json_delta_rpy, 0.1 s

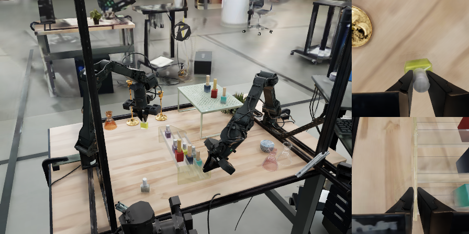R -250 38 54, 6 70 -71, 100 -9 0, 4. L 182 166 77, 8 -10 -99, -71 -70 1, 15. Camera -1062 483 789, 82 -32 -48, -37 -93 0

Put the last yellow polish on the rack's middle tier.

{"right": {"grip": 0.00}, "left": {"position": {"x": -13.6, "y": -11.8, "z": 15.9}, "rotation": {"roll": 0.0, "pitch": -0.1, "yaw": -5.4}, "grip": 0.00}}
